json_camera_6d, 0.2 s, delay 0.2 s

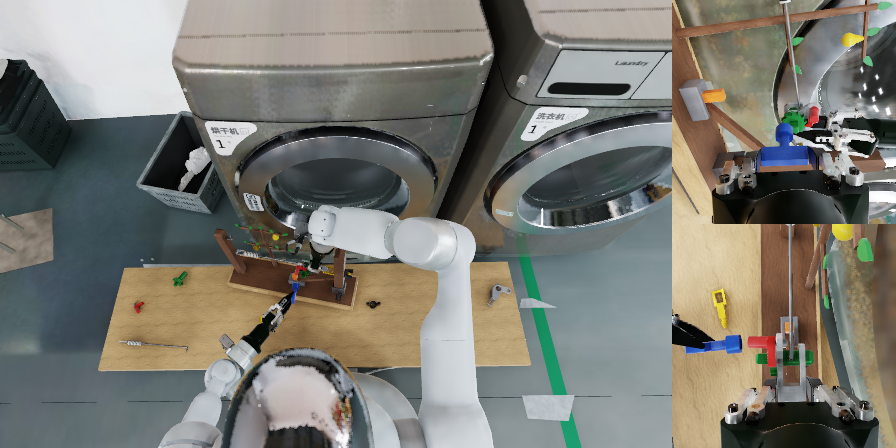R -71 137 1259, -17 45 87, 20 -85 48, 30. L -139 230 1229, 59 -66 47, 9 -52 -85, 52. Camera 1491, -2 -47 -88
{"right": {"position": [-0.071, 0.137, 1.259], "rotation": [-0.964, -0.262, -0.056, 0.204, -0.852, 0.482], "gripper": 0.030}, "left": {"position": [-0.139, 0.230, 1.229], "rotation": [-0.802, -0.544, 0.247, 0.094, -0.523, -0.847], "gripper": 0.052}}

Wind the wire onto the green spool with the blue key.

{"right": {"position": [-0.071, 0.137, 1.259], "rotation": [-0.964, -0.262, -0.056, 0.204, -0.853, 0.480], "gripper": 0.000}, "left": {"position": [-0.126, 0.223, 1.223], "rotation": [-0.800, -0.533, 0.274, 0.049, -0.514, -0.857], "gripper": 0.011}}
